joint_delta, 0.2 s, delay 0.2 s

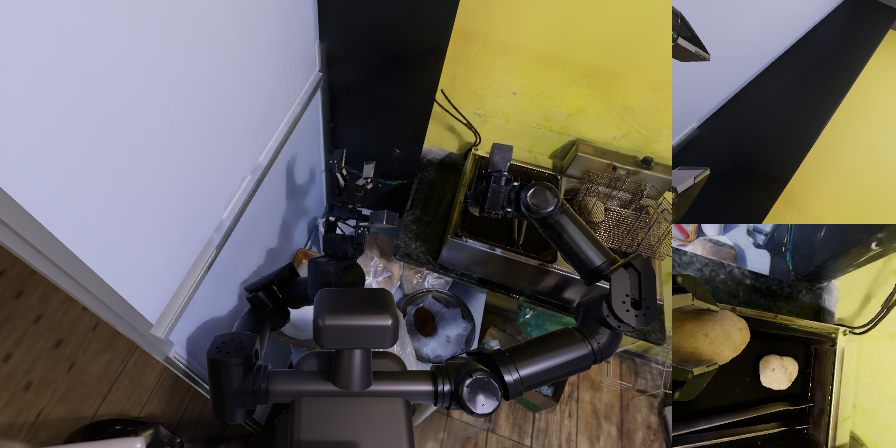R joints 64 -109 -80 -101 -157 45 -76, 496 -361 512, 51 -15 -85, -26 -97 2, 50. L joints -47 2 -58 -130 -64 71 -14, 471 -14 729, 86 -14 49, 28 -68 -67, 96. Camera -170 27 1415, 55 0 -84, 1 -100 0

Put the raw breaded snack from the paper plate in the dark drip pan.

R524552516473547455515495 L500500500500500500500499
